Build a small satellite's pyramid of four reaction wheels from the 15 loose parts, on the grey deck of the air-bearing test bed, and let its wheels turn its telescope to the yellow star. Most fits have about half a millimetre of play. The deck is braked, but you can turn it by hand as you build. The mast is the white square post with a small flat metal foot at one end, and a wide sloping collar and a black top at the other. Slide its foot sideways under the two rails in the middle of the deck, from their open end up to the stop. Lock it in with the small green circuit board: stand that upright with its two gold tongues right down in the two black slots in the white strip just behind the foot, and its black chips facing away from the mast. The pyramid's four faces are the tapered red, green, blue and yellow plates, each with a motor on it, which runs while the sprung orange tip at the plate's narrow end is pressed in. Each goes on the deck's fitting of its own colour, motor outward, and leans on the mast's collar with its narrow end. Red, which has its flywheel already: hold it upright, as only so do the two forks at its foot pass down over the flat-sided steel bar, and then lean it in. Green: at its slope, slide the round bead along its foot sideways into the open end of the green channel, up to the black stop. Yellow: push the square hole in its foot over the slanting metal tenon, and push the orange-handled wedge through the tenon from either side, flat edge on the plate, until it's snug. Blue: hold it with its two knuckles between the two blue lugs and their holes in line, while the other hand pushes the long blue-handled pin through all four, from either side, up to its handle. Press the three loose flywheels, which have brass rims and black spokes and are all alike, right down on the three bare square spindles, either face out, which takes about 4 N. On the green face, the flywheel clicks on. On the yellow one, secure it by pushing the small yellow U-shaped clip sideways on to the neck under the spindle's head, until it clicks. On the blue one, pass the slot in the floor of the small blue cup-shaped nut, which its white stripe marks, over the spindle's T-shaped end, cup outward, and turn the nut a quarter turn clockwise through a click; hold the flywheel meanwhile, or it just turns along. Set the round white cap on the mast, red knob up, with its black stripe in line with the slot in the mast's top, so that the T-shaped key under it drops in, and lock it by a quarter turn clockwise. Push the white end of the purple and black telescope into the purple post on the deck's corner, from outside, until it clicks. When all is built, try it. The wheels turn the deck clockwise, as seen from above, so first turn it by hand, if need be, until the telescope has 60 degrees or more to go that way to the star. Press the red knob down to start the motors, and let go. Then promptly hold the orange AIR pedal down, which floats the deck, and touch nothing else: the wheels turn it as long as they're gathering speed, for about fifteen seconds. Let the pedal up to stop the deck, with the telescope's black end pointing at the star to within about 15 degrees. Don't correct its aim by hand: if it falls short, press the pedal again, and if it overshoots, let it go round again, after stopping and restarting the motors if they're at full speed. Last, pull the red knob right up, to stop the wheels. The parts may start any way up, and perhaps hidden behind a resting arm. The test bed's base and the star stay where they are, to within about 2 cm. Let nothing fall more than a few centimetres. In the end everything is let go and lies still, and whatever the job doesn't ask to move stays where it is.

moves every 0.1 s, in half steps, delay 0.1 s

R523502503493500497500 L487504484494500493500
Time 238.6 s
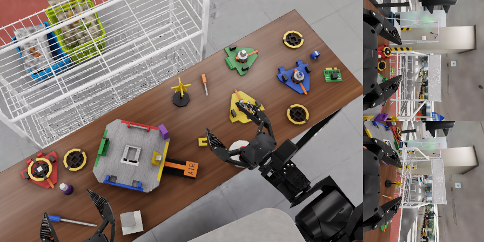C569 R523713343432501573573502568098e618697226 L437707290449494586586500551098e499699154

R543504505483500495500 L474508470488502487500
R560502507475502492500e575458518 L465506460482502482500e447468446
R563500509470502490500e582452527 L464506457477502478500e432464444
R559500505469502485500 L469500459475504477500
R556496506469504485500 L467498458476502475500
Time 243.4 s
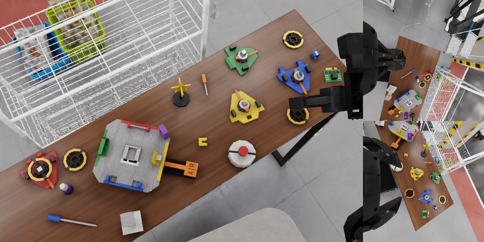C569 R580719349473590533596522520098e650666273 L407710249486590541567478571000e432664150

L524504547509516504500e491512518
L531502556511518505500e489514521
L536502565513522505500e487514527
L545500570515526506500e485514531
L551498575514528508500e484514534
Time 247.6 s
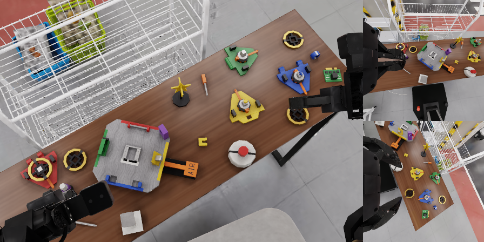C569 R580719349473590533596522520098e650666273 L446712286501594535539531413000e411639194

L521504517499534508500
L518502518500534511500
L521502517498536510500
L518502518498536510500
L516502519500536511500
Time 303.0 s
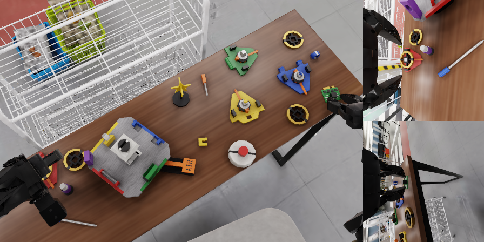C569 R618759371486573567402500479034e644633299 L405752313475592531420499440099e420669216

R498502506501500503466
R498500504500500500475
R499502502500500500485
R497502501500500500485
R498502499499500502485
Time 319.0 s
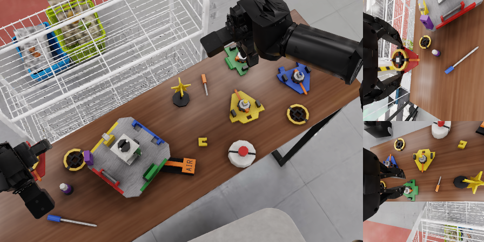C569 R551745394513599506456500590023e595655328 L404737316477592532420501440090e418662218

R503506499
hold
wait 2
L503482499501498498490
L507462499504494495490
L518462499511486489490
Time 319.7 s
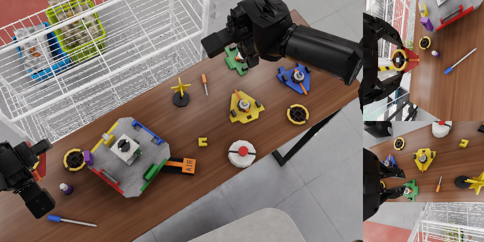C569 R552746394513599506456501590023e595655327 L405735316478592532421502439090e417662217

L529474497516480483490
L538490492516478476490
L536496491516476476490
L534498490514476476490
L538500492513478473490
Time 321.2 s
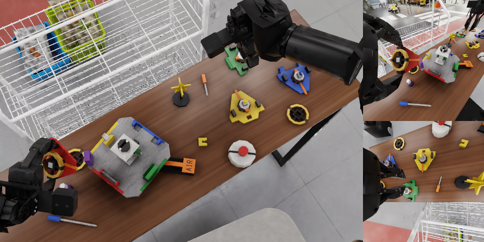C569 R552746394513599506456501590023e595656327 L428726313513579560492561421090e416666189

L522500494504480469490
L526500495504482469490
L524498495505482467490
L522498494503482467490
L522498494502484468490
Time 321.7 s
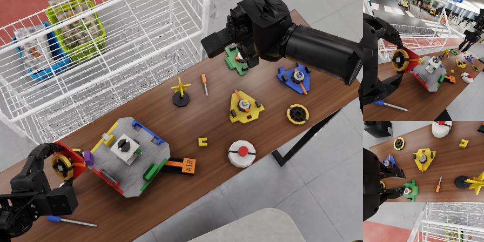C569 R552746394513599506456501590023e595656327 L435725312525571566524561425090e418667184

L524498495502484468490
L525500493501484466490
L525500493501486466490
L524500495498486467490
L524500495498486467490
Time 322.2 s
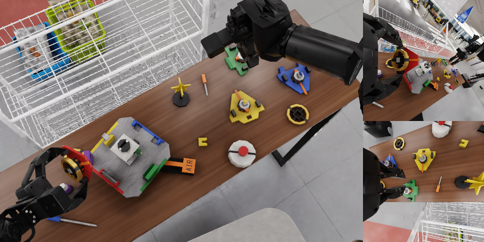C569 R552746394513599506456501590023e595656327 L442724311537560571552550431090e419667180

L524498495499486465490
L527498492497488464490
L526500494495490465490
L528498494497490464490
L533498494496490464490
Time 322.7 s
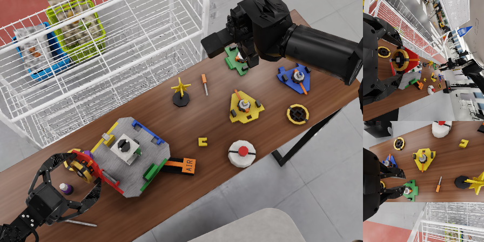C569 R552746394513599506456501590023e595656327 L450722310547548574572527436090e420669178

L533502492493492465490e503504497
L528518496494492467490e506514502
L517532496496494472490
L510534496496496479490
L504530495497498490490
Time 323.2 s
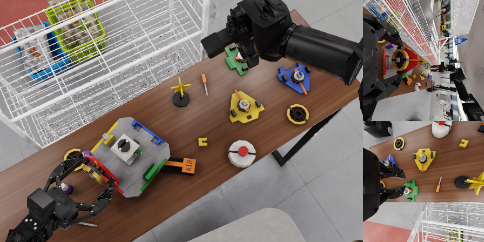C569 R552746394513599506456501590023e595656327 L457725309555536575580503440090e422673178

L501524498
L501522498
L503520499
L502520496
L502520496
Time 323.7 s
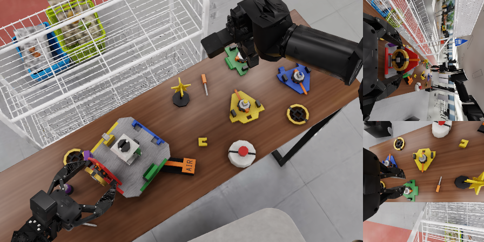C569 R552746394513599506456501590023e595656327 L457729309555535576581501441090e424676179

L501520498
L503514499
L502508496
L501504498
L499504497
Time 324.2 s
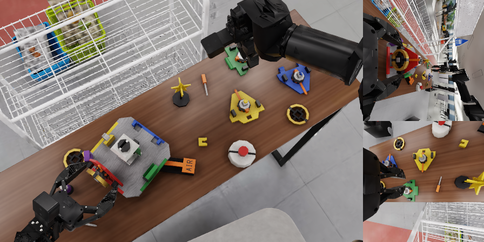C569 R552746394513599506456501590023e595656327 L458732309555535576581500441090e424678179

L499504497
L501504498
L501504498
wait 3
L500502500501500498490
L500504500502502496490
L501510498
L498512499
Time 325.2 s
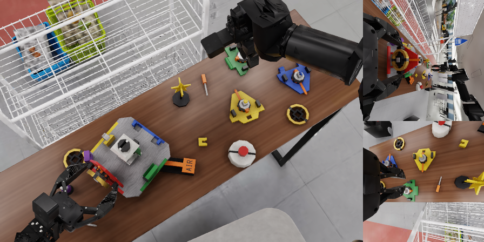C569 R552746394513599506456501590023e595656327 L458733309556534575580500440090e425678179

L500510500
L502508501
L502508501
L500508500
L500508500
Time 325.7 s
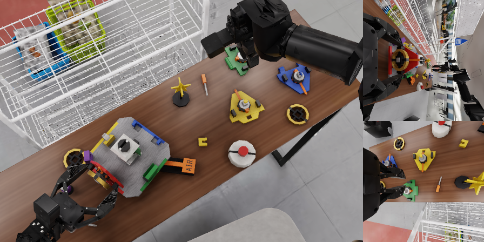C569 R552746394513599506456501590023e595656327 L458735309556534575580499440090e426680180

L500504500
hold
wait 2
L502506501502498501490
L502510501
L501510498
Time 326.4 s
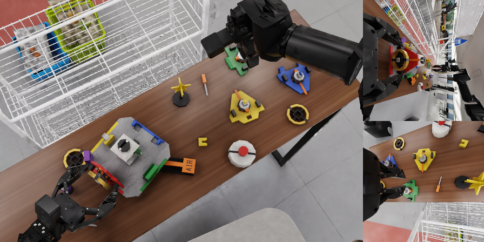C569 R552746394513599506456501590023e595656327 L458737309556534576580500441090e426681180

L500508500
L500506500
hold
hold
hold
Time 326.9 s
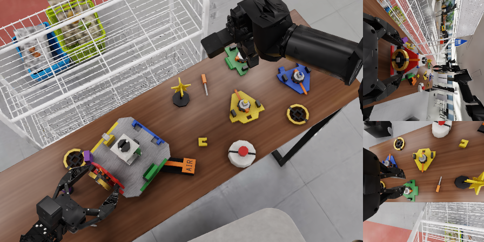C569 R552746394513599506456501590023e595656327 L458738309556534576581500441090e426681180

L502502501494500504490
L503502503487500510490
L503502503484500513490
L503504503483502515490
L505504504481502516490
L505504504479500515490
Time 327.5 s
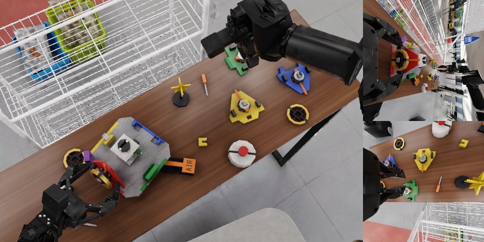C569 R552746394513599506456501590023e595656327 L458739309552547571580500440090e424678182

L505504504478500517490
L505506504477500519490
L503506503478500517490
L504506502478500517490
L502506501481500514490
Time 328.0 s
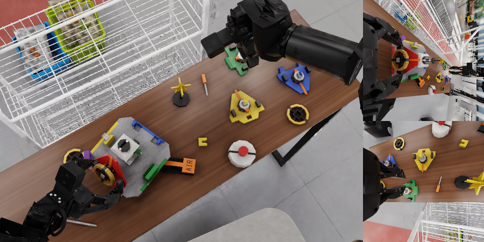C569 R552746394513599506456501590023e595656327 L459740311544567559581500441090e421676190

L502504501487500512490
L502504501487500510490
L502504501487500510490
L500504500487500510490
L500504500488500508490
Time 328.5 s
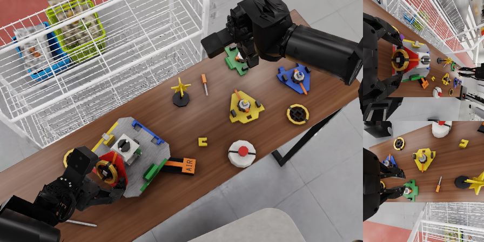C569 R552746394513599506456501590023e595656327 L460741311537578550581500441090e421676199

L500502500493500506490
hold
hold
hold
R500500500502500501540 L499502497500500500514
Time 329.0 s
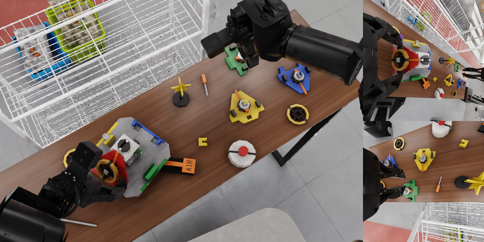C569 R552746394513599506456501590023e595656327 L460741311534581547581500441090e421676203

R500500500502500501540 L501502498500500500509
R500500500500500500540 L501500498500500500508
R497498501500500500540 L499502497500500500505
R497498501500500500537
R496498500500500500526
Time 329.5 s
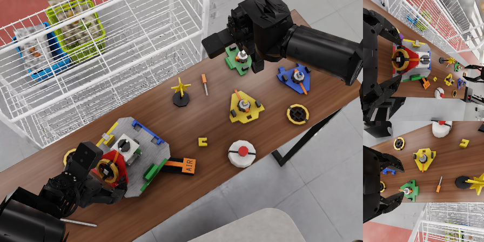C569 R552746394513599506456500590077e596656327 L460741311534581547581500441098e421676203

R497498501500500500514
R500500500500500500505
hold
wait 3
L495490496
L491480490
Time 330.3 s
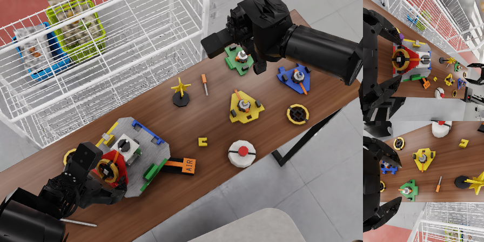C569 R551746394513599506456500590098e595656327 L460741311534581547581500441098e421675202

L482460482
L475446477499500502500
L457446478500498506500
L450452479499496508500
L442456478498494510500
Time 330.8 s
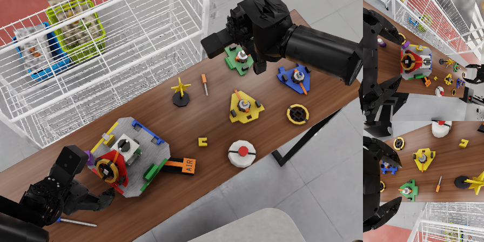C569 R551746394513599506456500590098e595656327 L452732305532583547581501442098e418670198

L468472489500498506500
L463476489499496508500
L451476482495494511500
L434468482497492514500
L458478491499496508500
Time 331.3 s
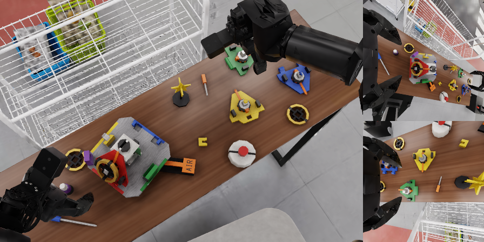C569 R552746394513599506456500590098e596656327 L440725301522586546584507446098e415663194

L457480489498496510500
L444480484497494512500
L431474483497492514500
L457484489496496509500
L457484489499496508500
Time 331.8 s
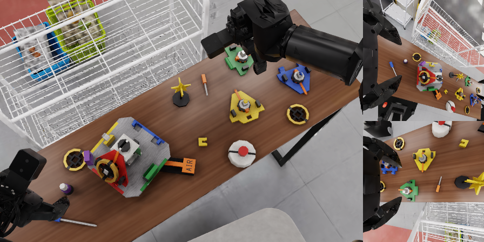C569 R552746394513599506456500590098e596656327 L426720297511589544585514450098e414658191

L448484485497494507500
L445482486498494510500
L457486489499496508500
L475492492
L480494496499498502500
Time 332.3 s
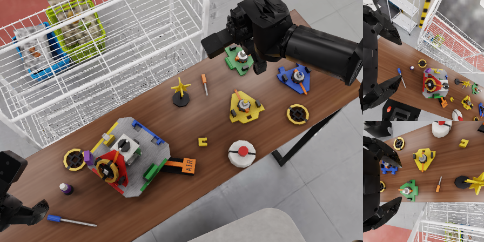C569 R552746394513599506456500590098e596656327 L415716294504590543586519452098e413654189

L478494495e497482497
L478492495499498502500e497482497
L478492495
L484496498499498502500
L484496498
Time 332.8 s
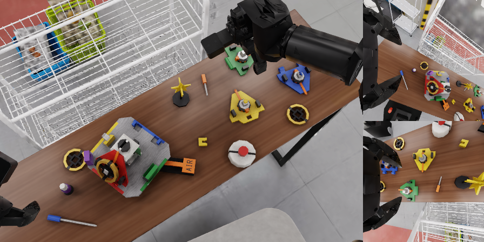C569 R552746394513599506456500590098e596656327 L410715293502590543586520453098e413651187

L486496497499498502500
L486496497
L491498496
L496498498
hold
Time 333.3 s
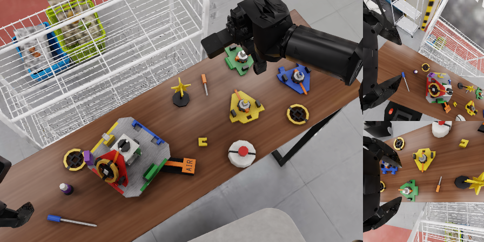C569 R552746394513599506456500590098e595656327 L407715292500591542586521454098e412650187

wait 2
R498502504e496502500
R495508513e482504501
R490516524e464508503
R486520529e451510504
R489520532e443510502
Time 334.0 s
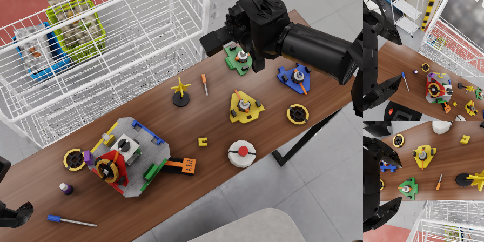C569 R550748397513599506456500590098e591657328 L407714292500591542586521454098e412650187

R489518532e440510499
R490514529e444508499
R492510520e454506496
R495504513e471504497
R498500506e487500499
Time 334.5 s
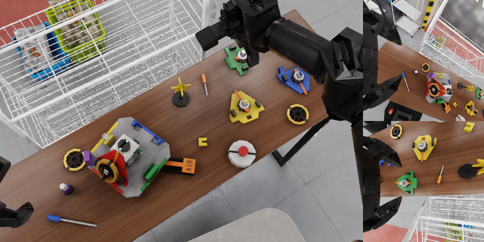C569 R548752403513599506456501590098e579659328 L407714292500591542586521454098e412650187

hold
hold
R497498501
R497498501
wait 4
R496522500
R494544500498500504500
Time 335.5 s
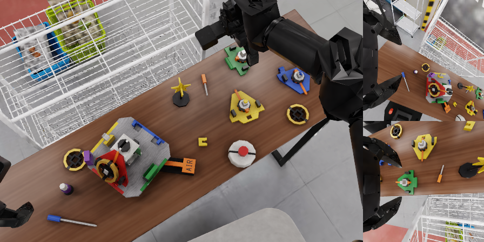C569 R548753404513599507456500590098e577659327 L407714292500591542586521454098e412650187

R500550496
R511540500
R508530501
R507526499
R506516500498502499476
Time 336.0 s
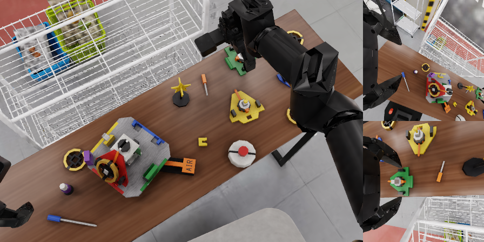C569 R547762404511599507456499590098e565664323 L407714292500591542586521454098e412650187

R503508499496502498476
R500504500496502498479
R502504501496502498485
R502504501496502498484
R500504500496500498484
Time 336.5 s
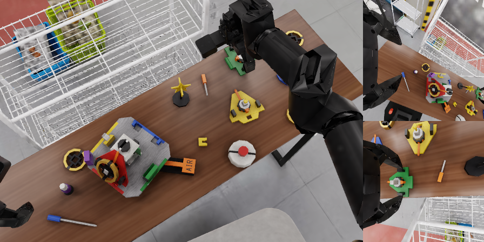C569 R548763404511599507456499590090e564665323 L407714292500591542586521454098e412650187

R500486500
R500468500
R498454506
R499450508
R502468505
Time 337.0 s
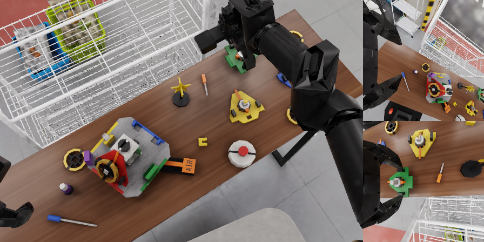C569 R548758404513599504456502590090e566663324 L407714292500591542586521454098e412650187

R498482499
R494492500
R498492504
R502494505
R502494505
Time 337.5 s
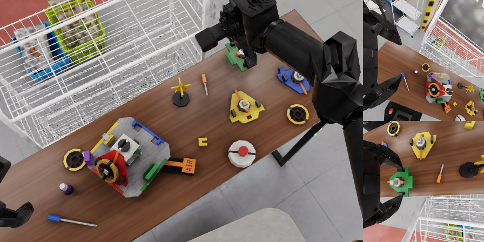C569 R548755403512599505456501590090e575660327 L407714292500591542586521454098e412650187

R500494504
R498494504
R501496503
hold
hold
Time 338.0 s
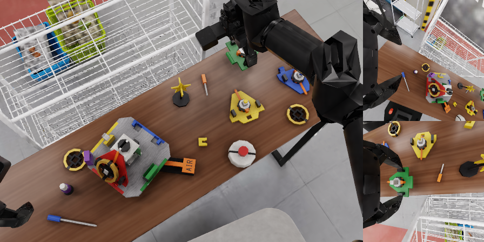C569 R548755404512599505456500590090e577659327 L407714292500591542586521454098e412650187

hold
R495478496501494503490
R491454490504488506490
R479442476506478511490
R466442462507468514490
R457460452510464513490
R454476449510464513490
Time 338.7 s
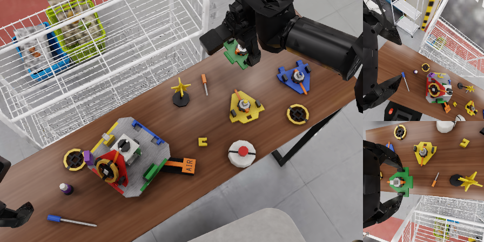C569 R544744399503599512442492581090e594654328 L407714292500591542586521454098e412650187

R454488444510464513490
R461492447513466512490
R463496448513466510490
R464500446513464510490
R467502450513466510490
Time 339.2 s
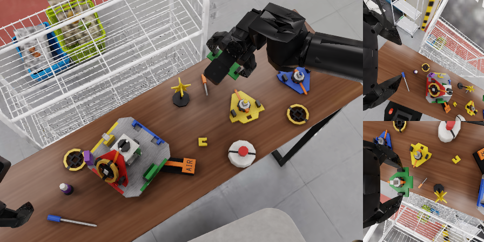C569 R532739387488597522421477557090e608651325 L407714292500591542586521454098e412650187

R468502452514466508490
R468502452515466506490
R468502452517468507490
R470502453517468507490
R470504451517468507490
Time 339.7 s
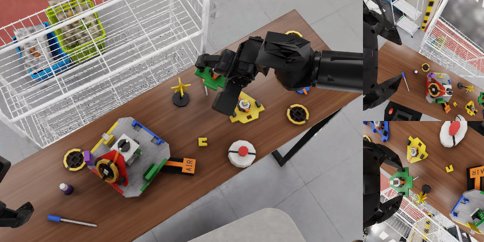C569 R524738376473591531410464526090e616651322 L407714292500591542586521454098e412650187

R471504454519470506490
R471504454519470506490
R470504453519470506490
R471504454522470505490
R470506451523470503490
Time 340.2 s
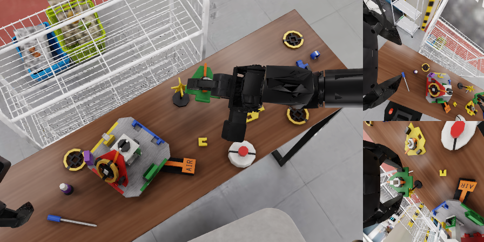C569 R516738366458582539410457493090e620651319 L407714292500591542586521454098e412650187

R470506451523472503490
R470504453523474503490
R470504451523474503490
R467504450525474502490
R466506447525474502490
